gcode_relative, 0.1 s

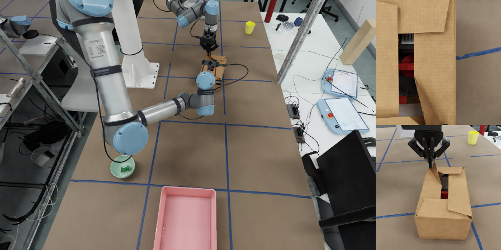R 481 -243 204, 12 73 -67, 99 -17 0, 45. L 479 79 152, 0 0 -100, -98 21 0, 0. Camera 413 -1115 1010, -4 57 -82, 100 6 0

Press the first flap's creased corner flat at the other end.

T1 G91 G1 X0.0 Y0.0 Z0.0 A0.0 B0.0 C0.0 S44.1
T2 G91 G1 X4.9 Y1.4 Z-4.8
